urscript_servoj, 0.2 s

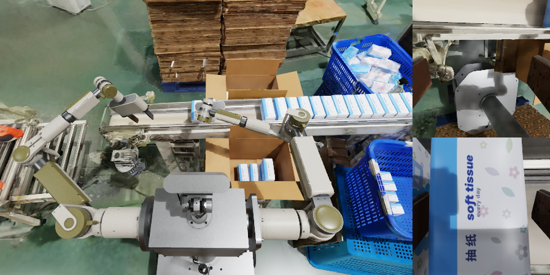R joints -4 93 -65 -124 -80 -110, 661 -35 51, 51 -4 -86, 0 -100 5, 84. L joints -13 41 -92 -109 81 -45, 541 309 146, 10 -33 -94, 1 -94 33, 83. Camera -143 -34 1091, 52 2 -86, 1 -100 -2
servoj([-0.0777, 1.6278, -1.1342, -2.1569, -1.3999, -1.9137]) # right
rq_move(1) # right
servoj([-0.2239, 0.7158, -1.6120, -1.8949, 1.4204, -0.7900]) # left
rq_move(2) # left

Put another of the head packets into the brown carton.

servoj([-0.0801, 1.6301, -1.1255, -2.1511, -1.3985, -1.9181]) # right
rq_move(121) # right
rq_move(0) # left
